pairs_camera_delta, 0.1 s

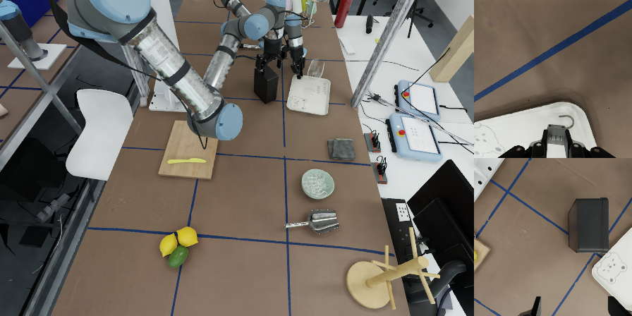R 153 -399 1184, 4 56 83, 86 -44 25, 88. L 369 -483 1514, 26 80 54, 61 -57 55, 25. Camera 1013, 0 -57 -82

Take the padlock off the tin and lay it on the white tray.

R: position x=+0 y=+0 z=+0 | L: position x=+16 y=+20 z=+9 rotation rx=+0.7 ry=-2.1 rz=+2.5 grip=-12
